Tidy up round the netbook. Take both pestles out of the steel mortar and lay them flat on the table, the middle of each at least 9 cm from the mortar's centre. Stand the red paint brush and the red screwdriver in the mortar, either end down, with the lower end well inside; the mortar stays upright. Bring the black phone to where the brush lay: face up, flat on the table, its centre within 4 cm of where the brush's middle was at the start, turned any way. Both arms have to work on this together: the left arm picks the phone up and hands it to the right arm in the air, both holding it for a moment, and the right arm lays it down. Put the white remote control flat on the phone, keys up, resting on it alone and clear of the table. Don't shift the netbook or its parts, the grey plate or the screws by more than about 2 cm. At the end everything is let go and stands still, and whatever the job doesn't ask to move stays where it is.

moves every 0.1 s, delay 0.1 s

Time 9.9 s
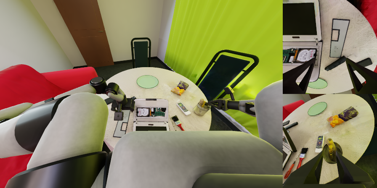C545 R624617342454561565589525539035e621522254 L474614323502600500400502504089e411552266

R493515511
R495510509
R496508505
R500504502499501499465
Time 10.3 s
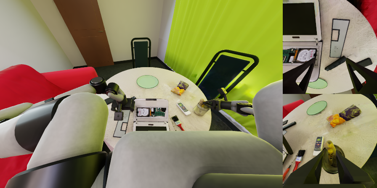C545 R622621345454560565588525539035e621527257 L474614323502600500400502504089e411552266

R501502500499501499465
R502501500499500499478
R501500500499500499489
R501500500500500499489
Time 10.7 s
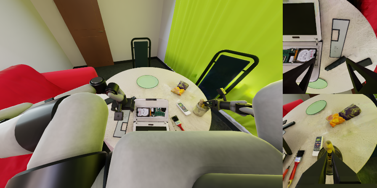C545 R622622346454561565589525539011e622527257 L474614323502600500400502504089e411552266

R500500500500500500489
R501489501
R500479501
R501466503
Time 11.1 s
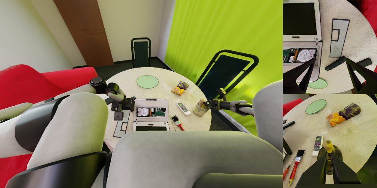C545 R622620345454561564589526538011e621525256 L474614323502600500400502504089e411552266

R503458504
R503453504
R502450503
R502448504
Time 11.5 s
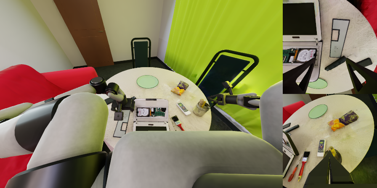C545 R622605346454562564589526538000e620517251 L474614323502600500400502504089e411552266

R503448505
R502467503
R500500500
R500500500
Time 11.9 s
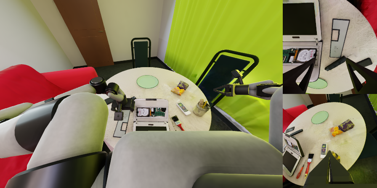C545 R623591348455560566589524539000e618510247 L474614323502600500400502504089e411552266

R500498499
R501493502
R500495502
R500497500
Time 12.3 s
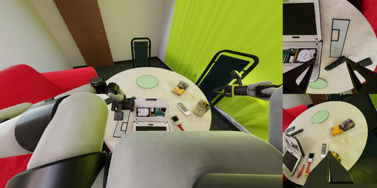C545 R623592348454561565589525539000e618511248 L474614323502600500400502504089e411552266

R500497500
R500505500501494497540
R501513500501487495540
R503519500501484494534
R499524498499484494514
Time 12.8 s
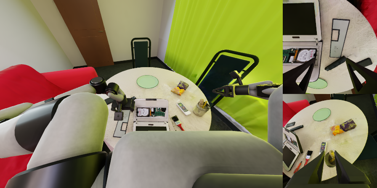C545 R624594348451563560585520549033e619513250 L474614323502600500400502504089e411552266

R498524498499484494500
R499520500500484495500
R500514500500491497500
R499514499500492497500
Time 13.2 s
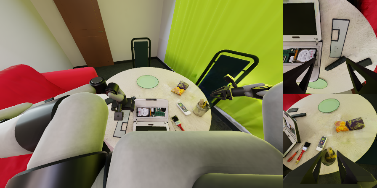C545 R624602348445568548574514566041e621519255 L474614323502600500400502504089e411552266

R499513499500490497500
R500514499500490497500
R499510499500494498500
R498509499500495499500
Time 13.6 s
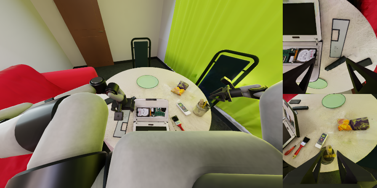C545 R625606347442570542567511574041e621522257 L474614323502600500400502504089e411552266

R499507500500494498500
R500508499500494498500
R499508499500495499500
R499508499500495498500
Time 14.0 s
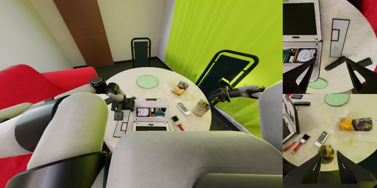C545 R625608347441571538562509578041e621525259 L474614323502600500400502504089e411552266

R499508499500495498500
R499506500500496499500
R499504499
R499503499
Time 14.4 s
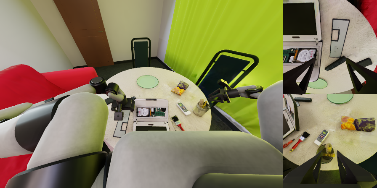C545 R625610347441573536559508581041e621526260 L474614323502600500400502504089e411552266

R499502499
R498501499
R499501499
hold
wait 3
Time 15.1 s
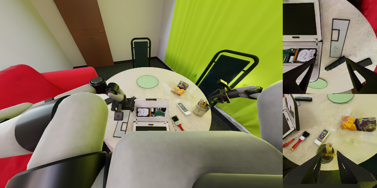C545 R625610347441573535558508581041e621527261 L474614323502600500400502504089e411552266

hold
R492511503
R485521506
R482526508
R485524507
R491517505
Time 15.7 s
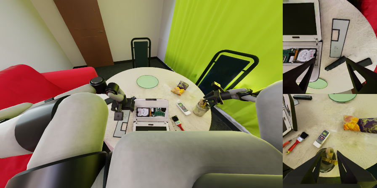C545 R618618350440572535557508582041e621531263 L474614323502600500400502504089e411552266

R497511504
R501504503499501500460
R503502501499501499460
R503501500499501499473
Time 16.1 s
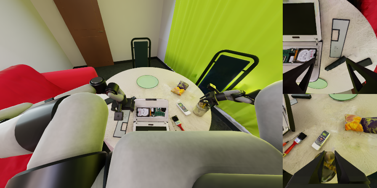C545 R617621351440572535557508582022e621534264 L474614323502600500400502504089e411552266

R502501499500501499478
R502501499499501500478
R503500500500501499478
R501491502
R498483504
R497473505
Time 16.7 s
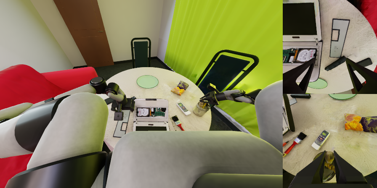C545 R617620350441573533557509581022e621532264 L474614323502600500400502504089e411552266

R497465509
R497460510
R495460509
R495459508
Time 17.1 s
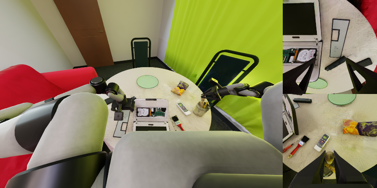C545 R615608353441573534558509581022e621526262 L474614323502600500400502504089e411552266

R496458508
R497457506
R498456504
R499471502
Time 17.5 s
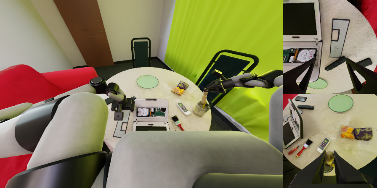C545 R614594355441573534558509581022e620520259 L474614323502600500400502504089e411552266

R500486502
R499496500
R498498499
R498498500
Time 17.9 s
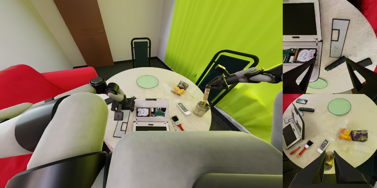C545 R614590356441573535558507581022e620518258 L474614323502600500400502504089e411552266

R498498500
R499498500
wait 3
R499501502500495494490
R497502505501490488490
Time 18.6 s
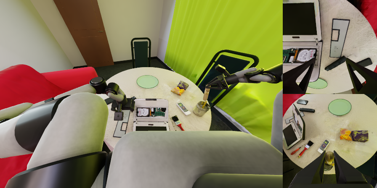C545 R615591355442575533557507582022e620518259 L474614323502600500400502504089e411552266

R495500509502487485490
R491497512503486486490
R493498511503486486490
R494499510502487486490
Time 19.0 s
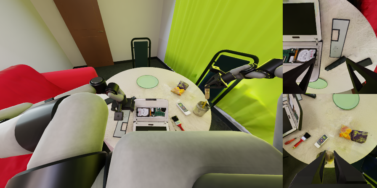C545 R614592358454585525541495591022e620519261 L474614323502600500400502504089e411552266

R493499510502486485490
R492498511503486485490
R494499511503486486490
R495500511503486486490
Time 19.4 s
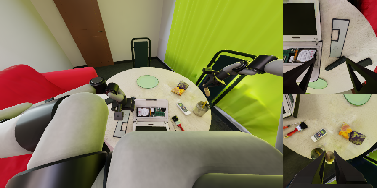C545 R613593360467592520525488596022e619520264 L474614323502600500400502504089e411552266

R496504512503486485490
R495506513503486485490
R497511513502486486490
R499514514502485486490
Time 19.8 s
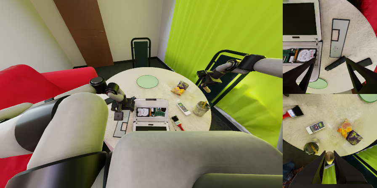C545 R613596365487598518501482598022e618523268 L474614323502600500400502504089e411552266

R502520514502486486490
R506524514501487485490
R508529515501487486490
R506532516502486486490
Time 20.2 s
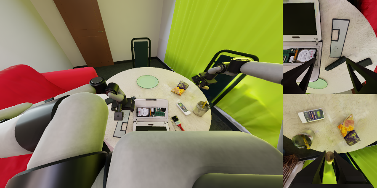C545 R616604370505598518478483596022e617529274 L474614323502600500400502504089e411552266

R508535516502487487490
R508535515501488488490
R505527511501491492490
R504525512501491492490
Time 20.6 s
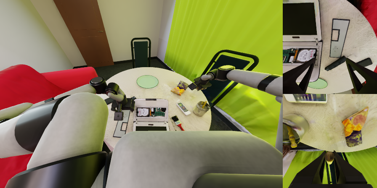C545 R620617375518596521461488591022e614537280 L474614323502600500400502504089e411552266

R508527515502490490490
R507525514502492491490
R504531511500491492490
R507532514501489490490
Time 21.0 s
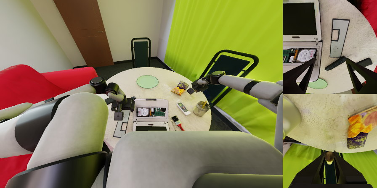C545 R625626380529592525449492586022e610544285 L474614323502600500400502504089e411552266

R506528512501491492490
R501528509500492494490
R501525510501493494490
R501523509501494495490
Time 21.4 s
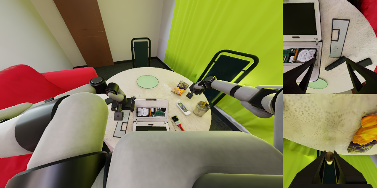C545 R629635384537588530441498581022e606550289 L474614323502600500400502504089e411552266

R497517504500496498490
R496514502
R498513502
R498513501500499500490
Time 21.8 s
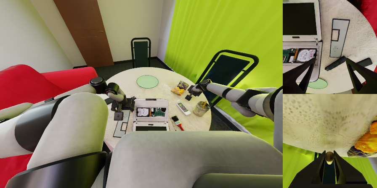C545 R630641386539586532438499579022e601555293 L474614323502600500400502504089e411552266

R496514499
R496511500
R497508501500498500490
R497507501
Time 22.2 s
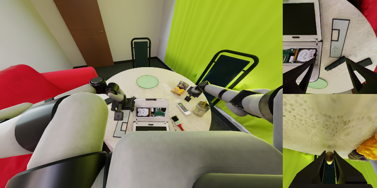C545 R630645386539586532438499578022e599557294 L474614323502600500400502504089e411552266

R497508500
R497508499
R497508499
R497506499
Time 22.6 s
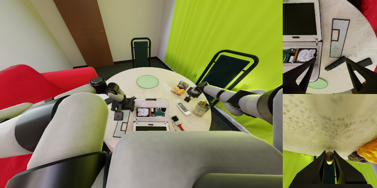C545 R630647386539586532437500578022e598558295 L474614323502600500400502504089e411552266

R497504499
R497502500
R497502500
R497502500
